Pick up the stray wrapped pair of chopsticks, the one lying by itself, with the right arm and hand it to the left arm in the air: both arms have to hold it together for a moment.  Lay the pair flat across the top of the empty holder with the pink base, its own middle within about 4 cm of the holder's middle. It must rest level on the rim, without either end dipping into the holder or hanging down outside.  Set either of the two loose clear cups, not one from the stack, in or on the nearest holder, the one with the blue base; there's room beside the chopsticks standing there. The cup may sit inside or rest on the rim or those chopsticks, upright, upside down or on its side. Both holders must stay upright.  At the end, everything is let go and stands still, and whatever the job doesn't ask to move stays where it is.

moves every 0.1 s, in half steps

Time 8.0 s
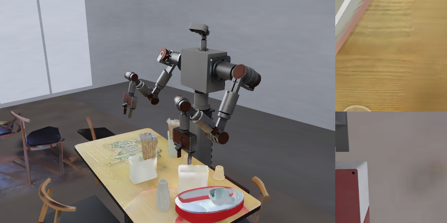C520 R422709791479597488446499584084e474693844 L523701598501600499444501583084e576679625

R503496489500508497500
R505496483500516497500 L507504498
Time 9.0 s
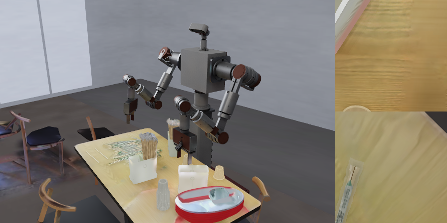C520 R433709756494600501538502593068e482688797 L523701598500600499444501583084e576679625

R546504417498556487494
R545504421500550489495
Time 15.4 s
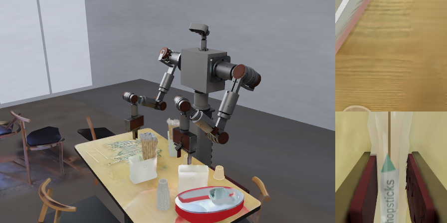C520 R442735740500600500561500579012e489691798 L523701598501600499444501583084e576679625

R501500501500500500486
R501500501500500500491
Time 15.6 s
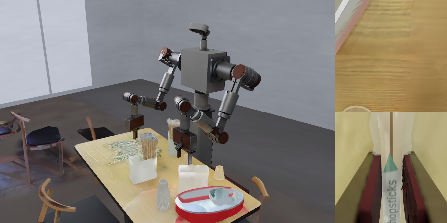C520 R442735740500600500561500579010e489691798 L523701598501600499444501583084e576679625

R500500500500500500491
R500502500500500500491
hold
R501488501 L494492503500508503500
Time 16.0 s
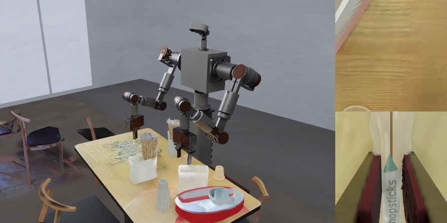C520 R443734740500600500561500579010e489691798 L523701598500600499445501583084e576679625

R501476501 L487482507500516506500
R508456483497506497491 L474460516499532513500
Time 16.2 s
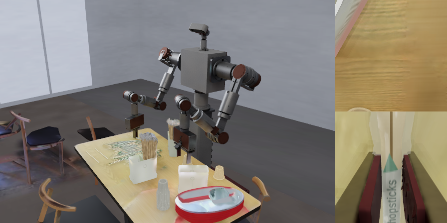C520 R443732740500600500562500578010e489690797 L521698599497600499452499588084e576678625

R515440464493510496491 L464442524498546520500
R524440440490514496491 L457432528501556523492
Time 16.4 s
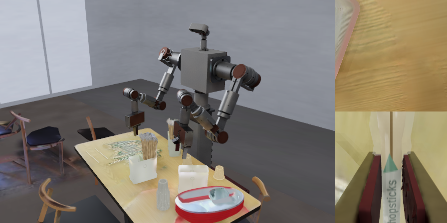C520 R445725735501600497566501576010e488688793 L517692602489599500470497595082e574676623

R531448424487518496491e500478456 L453426532501562523492
R532442423487518496491e496476458 L450424535499562524493
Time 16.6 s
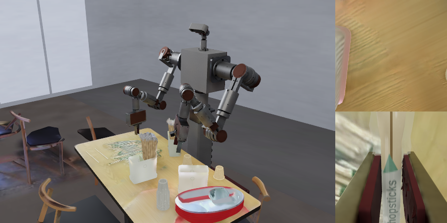C520 R448719727502600492571504570010e489685788 L512684606481598504493495600076e572673620

R528434427487516496491 L450426535499562524500e485460461
R527428429489516497491 L450426541499562521494e482456458
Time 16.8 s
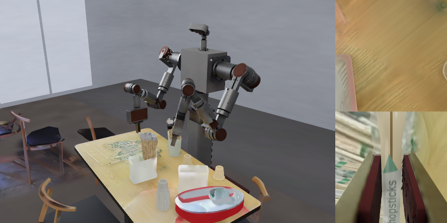C520 R451712720503599488575506565010e489682783 L507676610475596509517496598071e570669616

R525428433489518497491 L452426542499562521500
R524426434489518497491e485468461 L449430548500564520495
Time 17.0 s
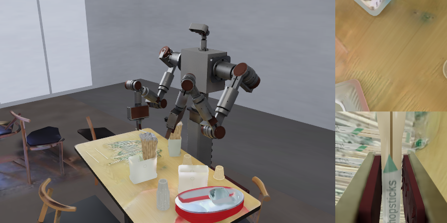C520 R453704712503599484580508559010e489679777 L502669615470594515541498591068e567665613

R522424436489518497491e475466465 L450434552499564518500
R522424436490516499491 L451442561499562518494
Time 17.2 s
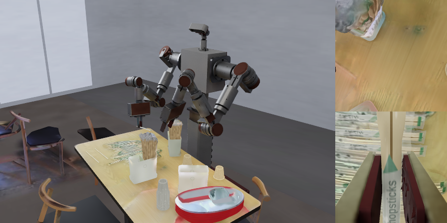C520 R455697706502598480584509553010e487675773 L497662620468592522561502579064e563660612

R525426436492516500491 L451452569500562520495e469462489
R528426433492518500491e490458458 L457474583500564517494e475478501
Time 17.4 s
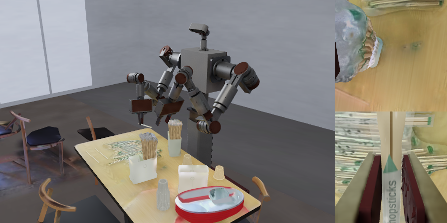C520 R458689699501597477588511547010e487670768 L492658628468590530578508562059e560657612

R531428433492518500491e484458462 L463494591499564516500
R532438437493510502491 L466502597500542511494
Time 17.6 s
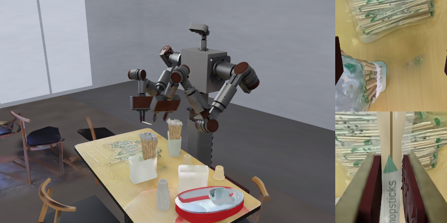C520 R461682692499597474591512541010e486666764 L488657638470588536589512544055e557656613

R535448440496506502491 L466504600500520506500
R530466457e471468481 L475502576500508503500
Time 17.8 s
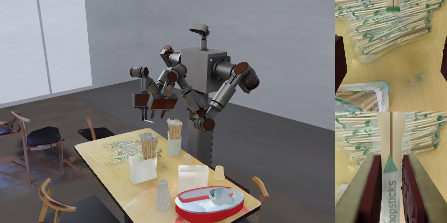C520 R465677686498596473591512539010e485662761 L484657648471588537591514539053e554656617

R519482474e472480492 L486500547
R508494488 L495500520
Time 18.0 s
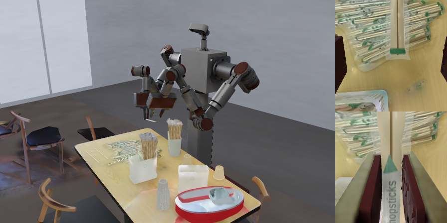C520 R467675684498596473591513539010e483660760 L483657652471588538591514538053e552656620

L499500507
hold
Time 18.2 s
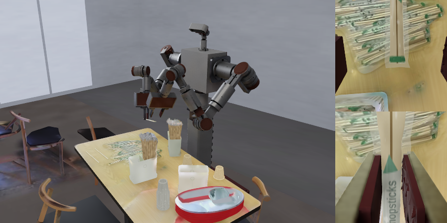C520 R467675684498596473591513539010e482660760 L483657652471588538591514538053e552657620

hold
L497510503500500500493
L496520507500500500493
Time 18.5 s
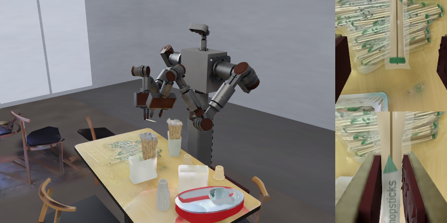C520 R467675684498596473591513539010e482660760 L483659652470588538591514539047e552657621

L490538516499500499484
L486554520499502499486
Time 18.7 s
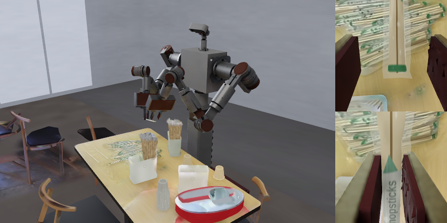C520 R467675684498596473591513539010e482660760 L482663654471588537591514539034e553660622

L489544517500502500490
L495530511500500500495
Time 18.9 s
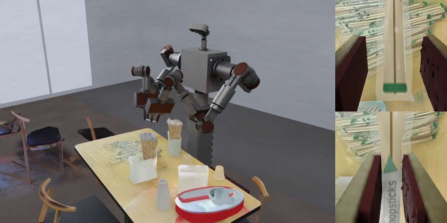C520 R467675684498596473591513539010e482660760 L481667656471588537591514538028e555662623

L497514506500500500472
L500504503500500500474
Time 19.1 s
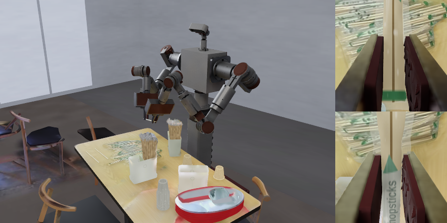C520 R467675684498596473591513539010e482660760 L480668656471588537591514538010e555663623

L500500500500500500491
L500500500500500500491
L500500500500500500491
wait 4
R500500500500500500531
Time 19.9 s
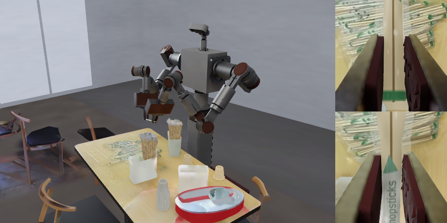C520 R467675684498596473591513539015e482660760 L480668656471588537591514538010e555663623

R500500500500500500531
R500500500500500500521
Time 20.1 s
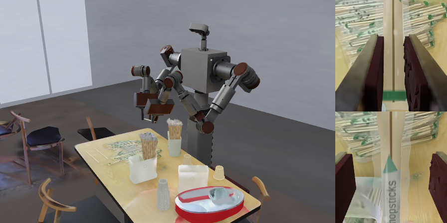C520 R467675684498596473591513539040e482660760 L480668656471588537591514538010e555663623

hold
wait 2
R500486503500500500505
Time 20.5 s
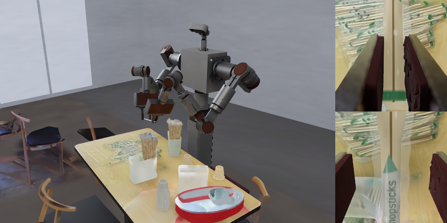C520 R467675684498596473591513539042e482660760 L480668656471588537591514538010e555663623

R500472508500500500505
R492456523500486494512 L510502487
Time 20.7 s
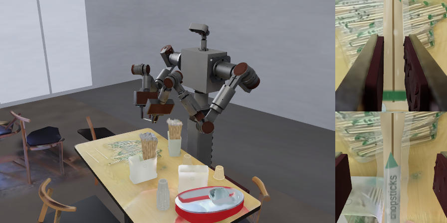C520 R467672686500596473590512541048e480658760 L481668656471588537591514538010e555663623

R482448536498472490510e432476510 L518504476
R473468540495458485511e416486527 L538506445501500499492
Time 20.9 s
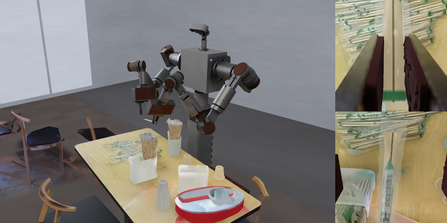C520 R465667689508596472585509553057e474656761 L483669652471588538591514538010e558663621

R463492542495446482508 L555506419
R461508541495442479510 L566510402507498496492
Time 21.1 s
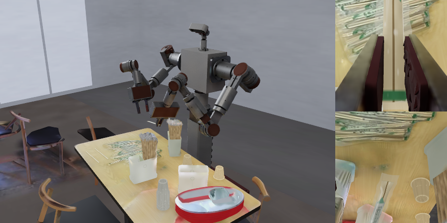C520 R462667694520594474571504570064e466655764 L489669643471587539591513538010e563664616

R461514538494442478507 L572512395511498494492
R463514536495444479510 L572512392511498494492
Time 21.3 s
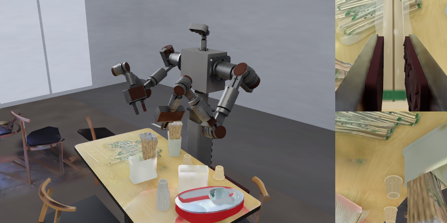C520 R458669698534592478554500584071e460654767 L496670632473586543592510539010e570665611

R464514538495444479508 L571512391510498496491
R466512536494446480509 L571512391510498496491
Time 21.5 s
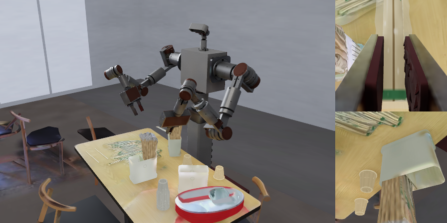C520 R454670701545588485535499594078e454651769 L504672621474585546592507540010e577664605

R468512533495450482506 L568512391511498497491
R478508523498466487500 L567514389510498498491
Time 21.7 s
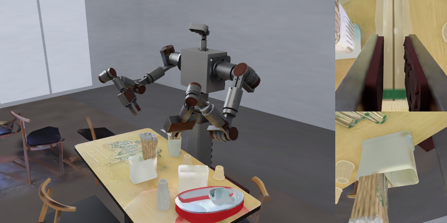C520 R451671705552585491518499598082e450647770 L511673609474583549592505540010e584662601

R485504513498480493500 L567514389510498498491
R492502506500490497500 L567514389511498500491
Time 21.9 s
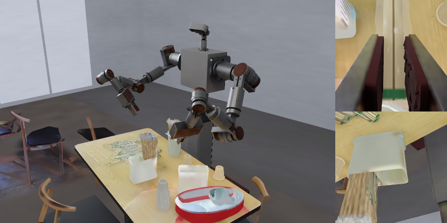C520 R450672706554584494512499599082e449646770 L518676597475582552592502540010e590660596

L567512389511498500491
L567512389510496501491
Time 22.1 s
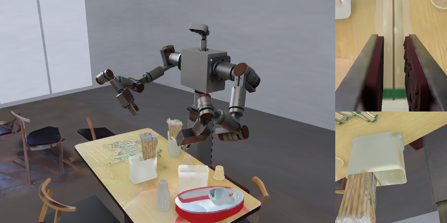C520 R450672706555584495512499599082e448645770 L525678586475579555591501541010e595656592

L567512389511496503491e533456462
L563510397510498504491e523450464
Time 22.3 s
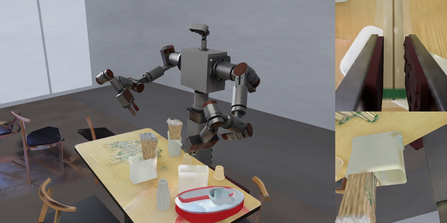C520 R450672706555584495512499599082e448645770 L532679574473577559591500541010e599651588

L559506407509498503491
L541504434
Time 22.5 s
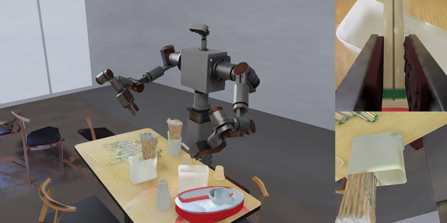C520 R450672706555584495512499599082e448645770 L538680566473575561591500541010e600646585

L526502458
L511500483
